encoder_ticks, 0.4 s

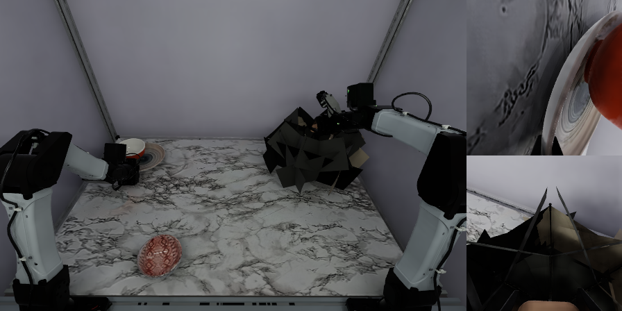R joints 4 108 92 -23 -18 -13, 532 -314 233, 73 36 -58, 44 -90 -1, 48. L joints -2 119 58 19 -1 -92, 499 384 20, 75 -1 -66, 66 1 75, 8. Camera -166 5 668, 77 -2 -64, 0 -100 2
2099,3275,3100,1785,1843,1899,48,2021,3397,2704,2260,2035,1000,8

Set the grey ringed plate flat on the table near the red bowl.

2099,3275,3100,1785,1843,1899,4,2024,3406,2714,2259,2024,999,0
